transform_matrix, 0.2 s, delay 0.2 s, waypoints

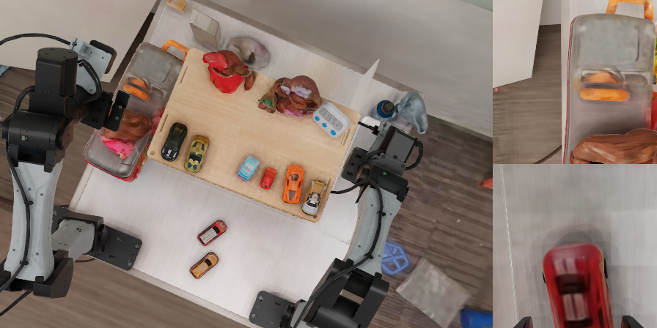R 350 -230 40, 19 10 -98, -3 -99 -11, 38. L 274 272 313, 46 -2 -89, -1 -100 1, 98. Camera 181 -43 1567, 5 2 -100, 38 -93 0
right matrix: 0.981 -0.027 0.191 0.350 -0.047 -0.994 0.102 -0.230 0.187 -0.109 -0.976 0.040; gripper: 0.038
left matrix: 0.888 -0.014 0.460 0.274 -0.007 -1.000 -0.018 0.272 0.461 0.013 -0.888 0.313; gripper: 0.098

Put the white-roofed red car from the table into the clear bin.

right matrix: 0.982 -0.026 0.189 0.341 -0.047 -0.993 0.105 -0.237 0.185 -0.112 -0.976 0.103
left matrix: 0.887 -0.014 0.461 0.274 -0.006 -1.000 -0.018 0.272 0.461 0.013 -0.887 0.313
